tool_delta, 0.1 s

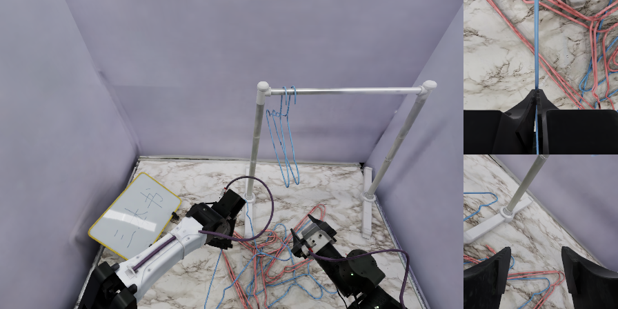R 208 632 332, -47 4 88, 72 -55 42, 63. L -21 754 328, 14 93 34, 96 -5 -26, 3. Camera 896, 1 72 69, 100 -1 0

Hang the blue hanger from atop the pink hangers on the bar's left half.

R493486498511514475501 L508493489483502529497
